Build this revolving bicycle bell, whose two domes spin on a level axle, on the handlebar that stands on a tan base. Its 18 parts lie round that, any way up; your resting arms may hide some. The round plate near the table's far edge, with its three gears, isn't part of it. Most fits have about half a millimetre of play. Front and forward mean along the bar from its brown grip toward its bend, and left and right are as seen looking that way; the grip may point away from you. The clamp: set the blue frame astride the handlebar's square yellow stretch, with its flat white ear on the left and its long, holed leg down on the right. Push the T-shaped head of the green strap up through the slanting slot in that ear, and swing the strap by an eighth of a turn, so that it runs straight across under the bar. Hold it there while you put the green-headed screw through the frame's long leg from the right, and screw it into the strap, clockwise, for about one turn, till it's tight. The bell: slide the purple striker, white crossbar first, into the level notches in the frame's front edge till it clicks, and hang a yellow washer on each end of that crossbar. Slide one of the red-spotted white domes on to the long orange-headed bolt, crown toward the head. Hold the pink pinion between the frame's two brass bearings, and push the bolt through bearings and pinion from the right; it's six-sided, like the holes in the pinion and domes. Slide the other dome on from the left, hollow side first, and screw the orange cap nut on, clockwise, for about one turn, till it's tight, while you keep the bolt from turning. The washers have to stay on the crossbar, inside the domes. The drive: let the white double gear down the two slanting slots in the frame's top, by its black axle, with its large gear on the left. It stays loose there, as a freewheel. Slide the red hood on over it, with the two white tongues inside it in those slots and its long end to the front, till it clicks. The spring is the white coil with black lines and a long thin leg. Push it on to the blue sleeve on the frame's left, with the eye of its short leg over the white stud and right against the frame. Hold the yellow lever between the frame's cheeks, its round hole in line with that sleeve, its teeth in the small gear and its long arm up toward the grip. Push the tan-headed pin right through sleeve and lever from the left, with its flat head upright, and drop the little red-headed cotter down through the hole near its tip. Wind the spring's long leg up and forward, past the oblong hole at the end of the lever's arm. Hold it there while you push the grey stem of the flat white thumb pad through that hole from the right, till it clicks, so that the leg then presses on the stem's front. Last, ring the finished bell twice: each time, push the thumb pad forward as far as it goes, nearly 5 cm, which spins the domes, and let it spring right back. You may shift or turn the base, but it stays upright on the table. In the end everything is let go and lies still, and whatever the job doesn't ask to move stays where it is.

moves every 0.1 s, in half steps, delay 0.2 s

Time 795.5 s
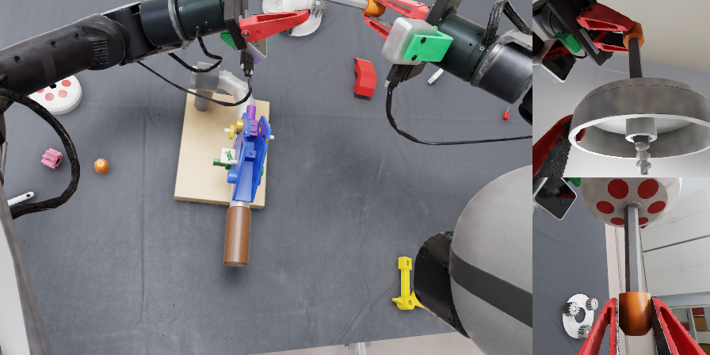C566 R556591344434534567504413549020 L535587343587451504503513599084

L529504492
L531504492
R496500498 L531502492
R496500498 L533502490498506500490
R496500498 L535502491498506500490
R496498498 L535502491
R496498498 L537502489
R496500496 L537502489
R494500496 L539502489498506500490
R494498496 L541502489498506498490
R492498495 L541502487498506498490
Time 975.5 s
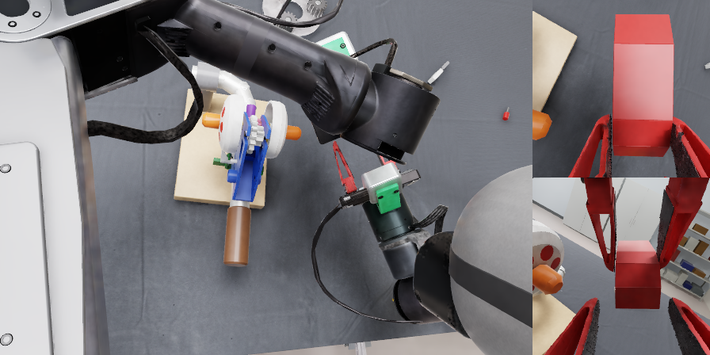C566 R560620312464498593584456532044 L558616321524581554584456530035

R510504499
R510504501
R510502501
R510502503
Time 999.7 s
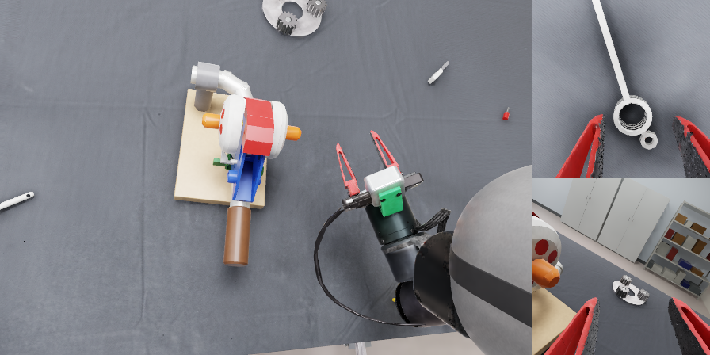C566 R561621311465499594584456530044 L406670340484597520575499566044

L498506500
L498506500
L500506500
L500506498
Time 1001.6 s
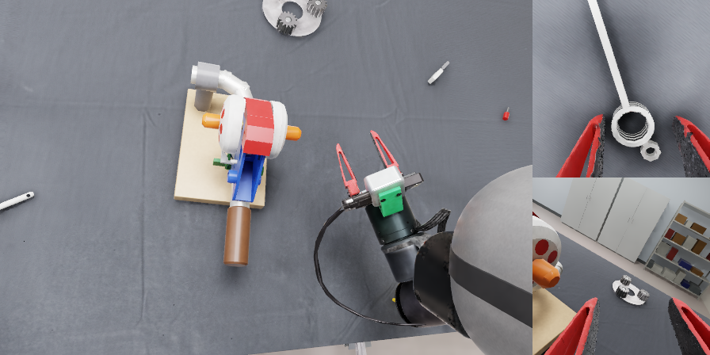C566 R561621311465499594584456530044 L406673340484597520575499566044

L494498500
L492498499
L492498499500498502500
L490498497
L492498497
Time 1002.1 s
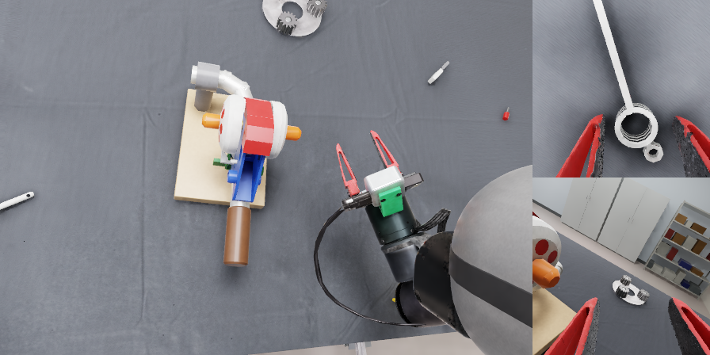C566 R561621311465499594584456530044 L405673340484597519574499567044

L492498499
L494498500
L494498500
hold
hold
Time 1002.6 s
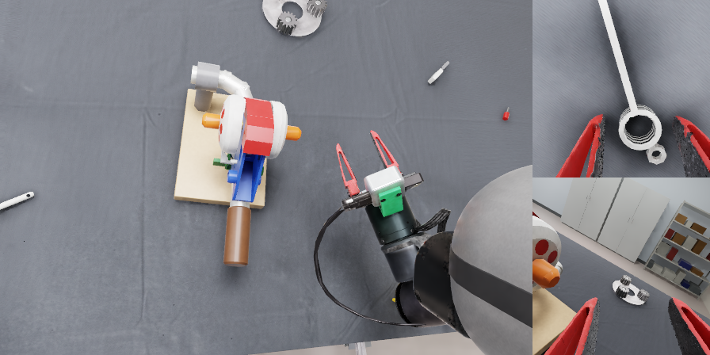C566 R561621311465499594584456530044 L405673340484597519574499568044

hold
L498498500500500500460
L498498502502500500460
L498498502502500500469
L498498500500500500474
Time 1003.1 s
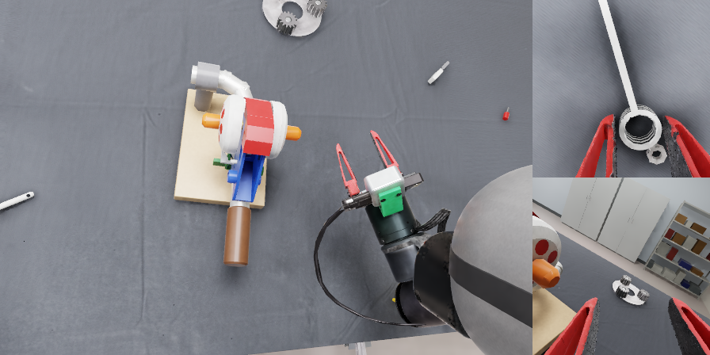C566 R561621311465499594584456530044 L404673340484597519574499568026

L498498500500500500474
L502500502500500500474
L502500500
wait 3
L500488500
L502476502
L500466504
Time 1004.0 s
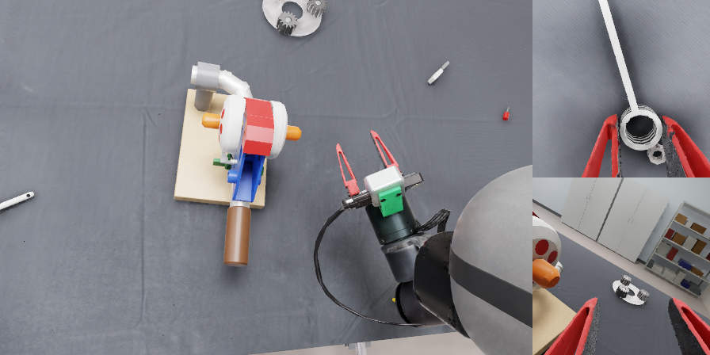C566 R561621311465499594584456530044 L404672339484597519574499568026

L498468504
L496470502
L496470500
L496470502
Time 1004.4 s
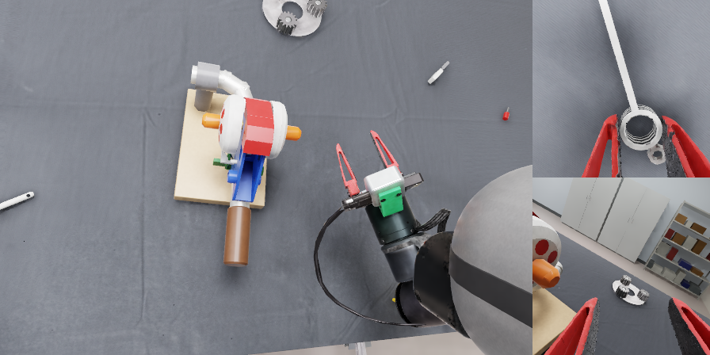C566 R561621311465499594584456530044 L405667340484597519574499568026

L496480502
L496490502
L498496500
L498496500
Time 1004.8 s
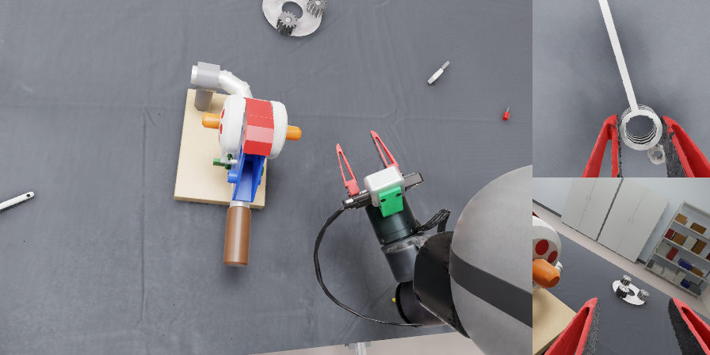C566 R561621311465499594584456530044 L405664340484597520574498568026

L498496500
L496496500
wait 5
L510502499500498496490
L538502495499490484490
L575502488498478468490
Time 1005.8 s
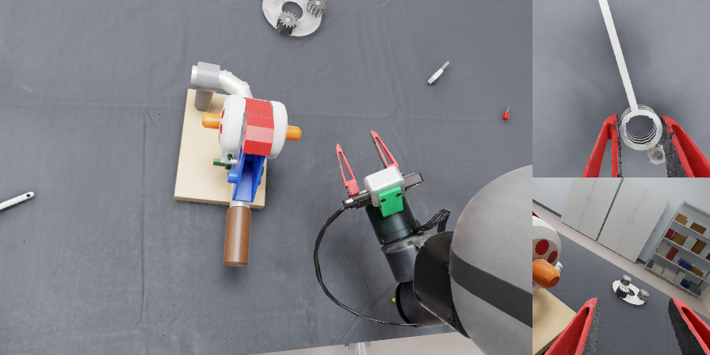C566 R561621311465499594584456530044 L405663340484597520573498568026

L610496480493470455490
L632488472488466447490
L645476465482462443490
L648464457476462442490
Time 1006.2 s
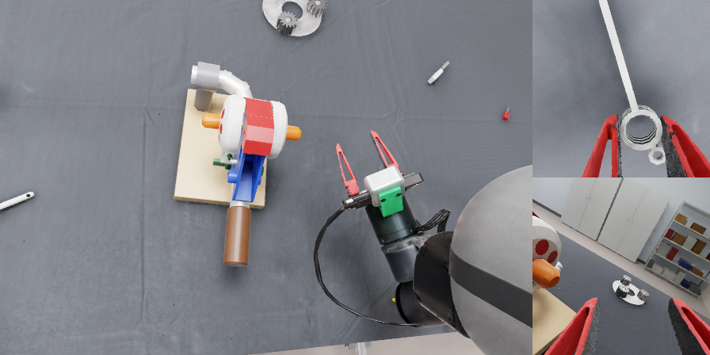C566 R561621311465499594584456530044 L425663336508599515554483582026

L640454452472466446490
L626448451469470452490
L608448452469474460490
L579454462474482468490
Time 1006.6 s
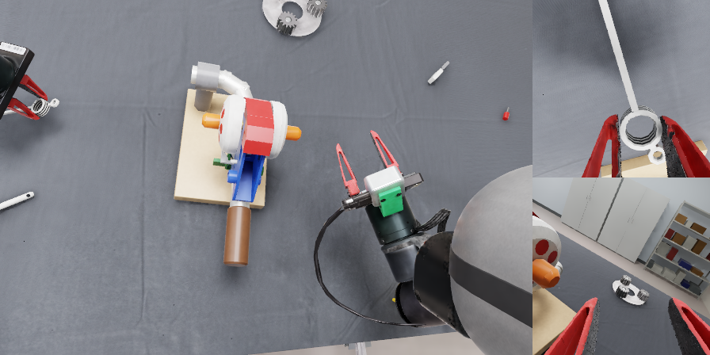C566 R561621311465499594584456530044 L453654327543590503523486596026

L548470475483492481490
L519486489493496491490
L508496497
L504498498
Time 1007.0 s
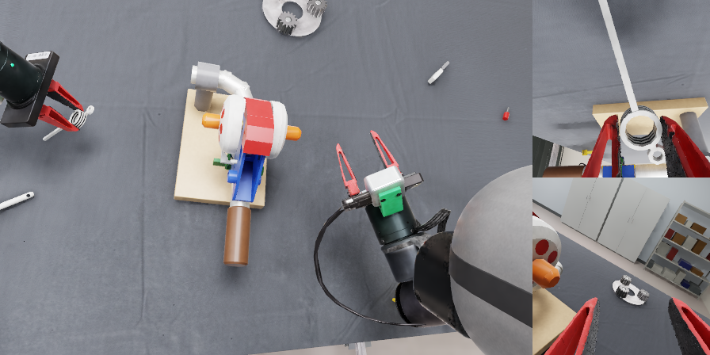C566 R561621311465499594584456530044 L464648322555583496514496599026

L504498500
L504498500
L506498500
L504498500
hold
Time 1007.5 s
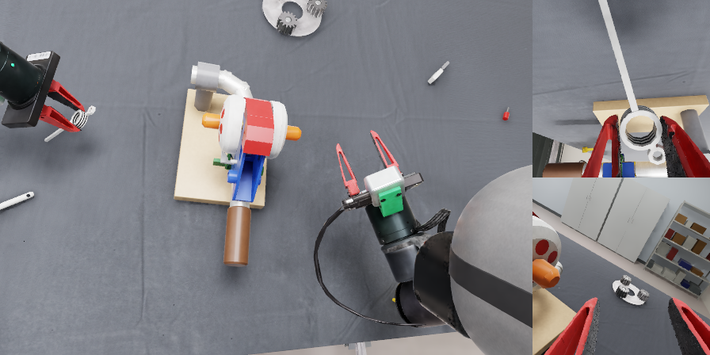C566 R561621311465499594584456530044 L464648322556583496513496599026

hold
hold
L512500495496498496490
L539502483483490487490
L575502463466482475490
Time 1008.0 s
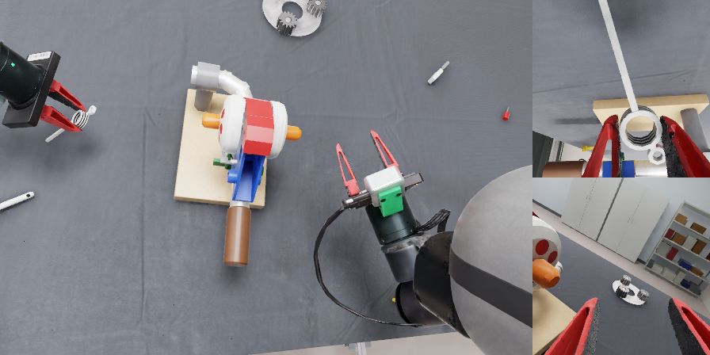C566 R561621311465499594584456530044 L465648321557582496512497599026

L608500446450478466490
L629492435437474459490
L635482434427472458490
L629474435419474460490
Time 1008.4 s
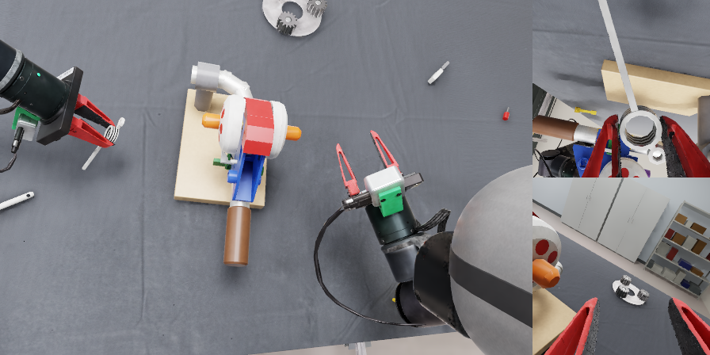C566 R561621311465499594584456530044 L483645313576563483496529596026

L617466440417478462490
L600464449418482466490
L579466460428488471490
L558474472445492478490
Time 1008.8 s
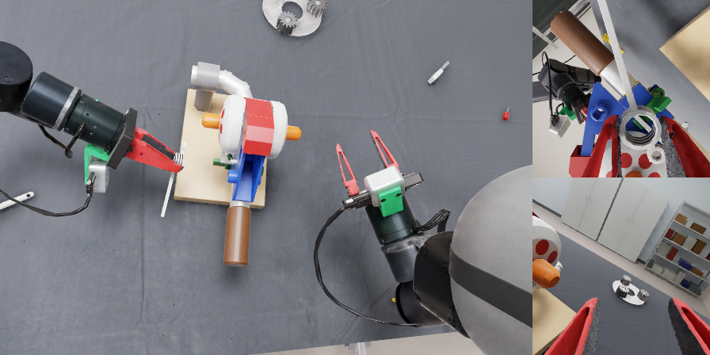C566 R561621311465499594584456530044 L506637302593526473496579561026

L535486483467496488490
L517496491486500495490
L506500496
L502502498
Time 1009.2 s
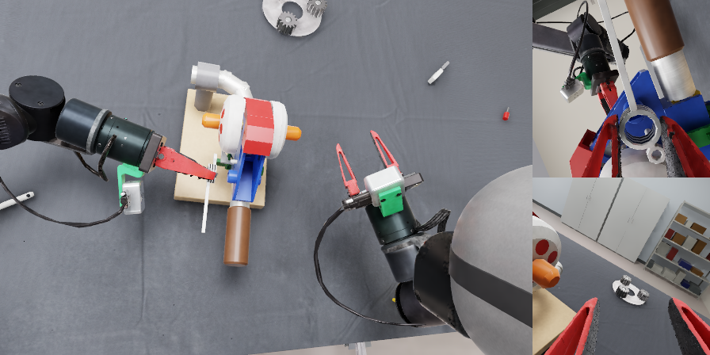C566 R561621311465499594584456530044 L514633298596508472503592538026

hold
hold
L504502498
hold
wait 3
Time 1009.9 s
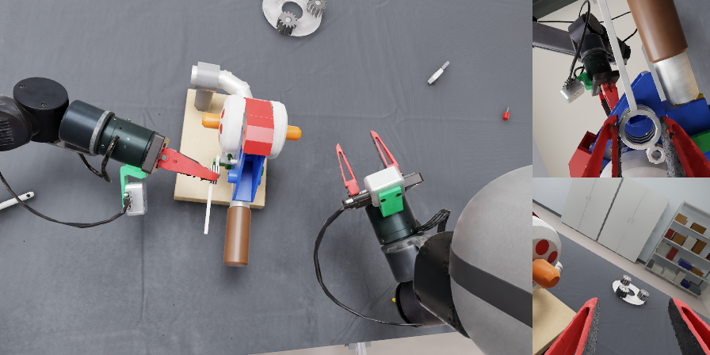C566 R561621311465499594584456530044 L515633298595508471504593537026

L502500500
L504498500
L506498500
L504498502
L506498502
L506498502
L506498500
L506496500502500502490
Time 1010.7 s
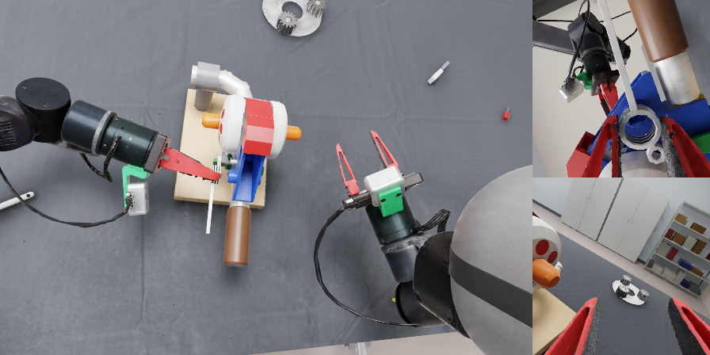C566 R561621311465499594584456530044 L516633298596508472503593537026

L506496500
L504498500
L504500502
L504500502
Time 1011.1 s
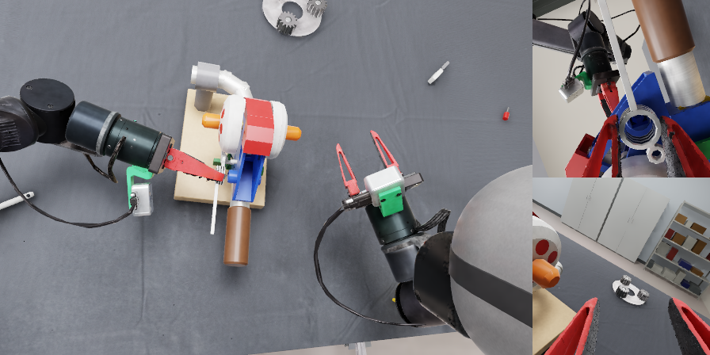C566 R561621311465499594584456530044 L517633298596508472503593536026

hold
hold
hold
hold
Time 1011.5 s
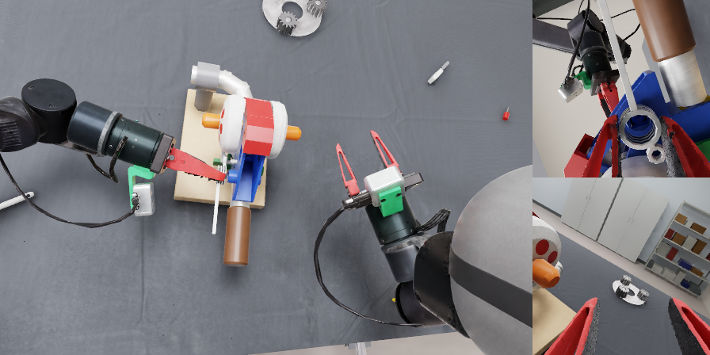C566 R561621311465499594584456530044 L517633298596508472503593537026

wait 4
L502500500
L504500498
L506500498498500500490
L504502496
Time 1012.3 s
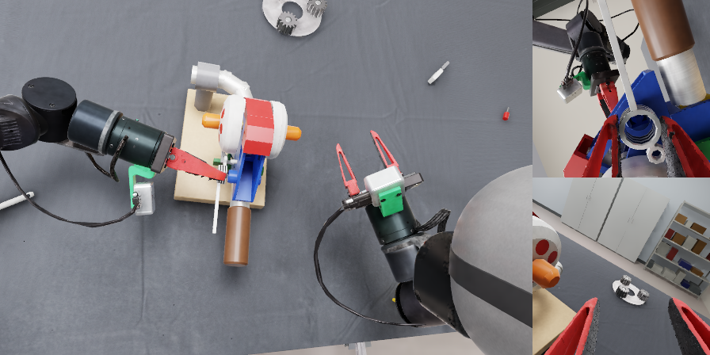C566 R561621311465499594584456530044 L518633298596509472503593537026

L504502496
L504502496
L504504498
L504502498
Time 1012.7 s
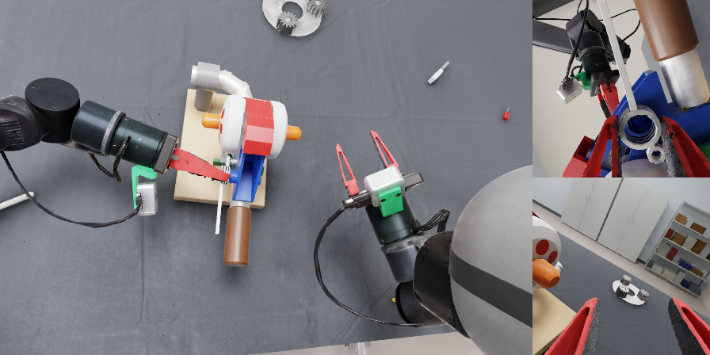C566 R561621311465499594584456530044 L519633298596509472503593537026

L506502498
L506502498
L508502499
L506502498
hold
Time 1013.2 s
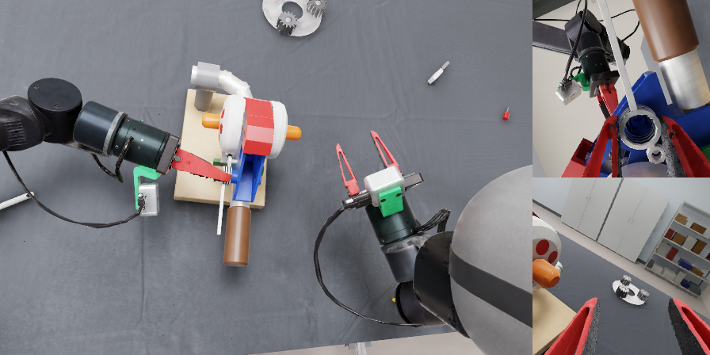C566 R561621311465499594584456530044 L519633298595509472503593537026

hold
hold
L502500498
L504500498
L506500498
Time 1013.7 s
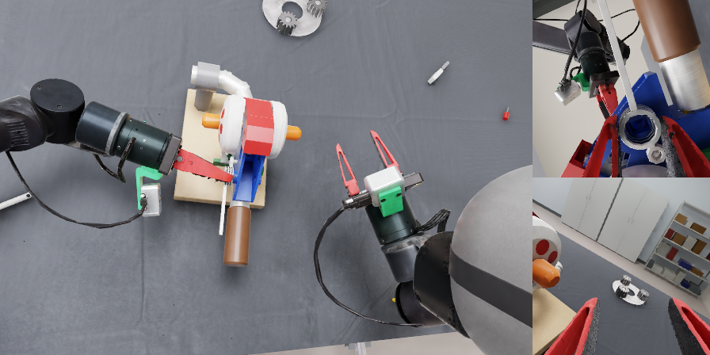C566 R561621311465499594584456530044 L520633298596509472503593537026

L506500498
L504500498
L504500498
L504500500
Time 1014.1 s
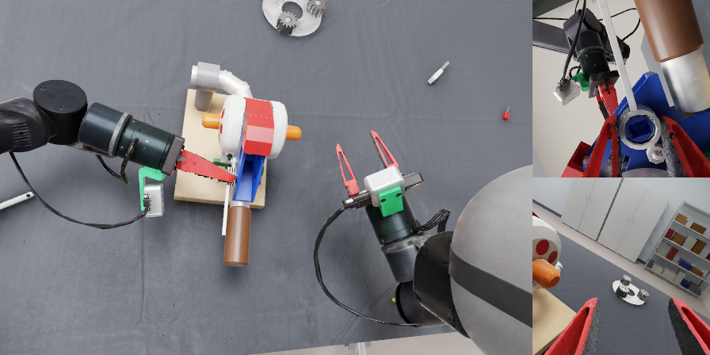C566 R561621311465499594584456530044 L521633298596509472503593537026

L506500500
L506500498
L506500498
L504500498
